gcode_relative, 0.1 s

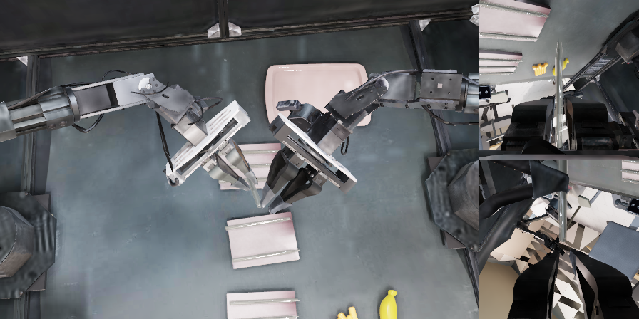R -27 -37 267, -54 72 -44, -46 -69 -56, 9. L 24 -11 211, -51 -62 -60, 50 -78 38, 7. Camera -184 14 937, 32 -2 -95, -10 -100 -1

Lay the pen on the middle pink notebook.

T1 G91 G1 X1.7 Y-2.4 Z1.3 A0.0 B0.0 C0.0 S9.3
T2 G91 G1 X0.0 Y0.0 Z0.0 A0.0 B0.0 C0.0 S0.0
